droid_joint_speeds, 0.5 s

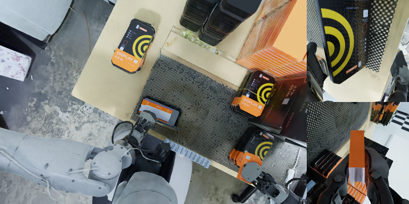R joints -58 16 7 -124 -148 31 -12, 216 -238 166, 36 80 -48, 0 52 85, 14. L joints 35 -39 22 -131 92 11 -60, 234 100 63, 50 -29 -82, -84 5 -54, 100. Camera 337 107 708, -2 -1 -100, 30 -95 0

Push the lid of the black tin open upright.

[0.00, 0.00, 0.00, 0.00, 0.00, 0.00, 0.00, 0.92, -0.16, -0.15, -0.43, 0.09, -1.13, -0.48, -0.22, 0.17]
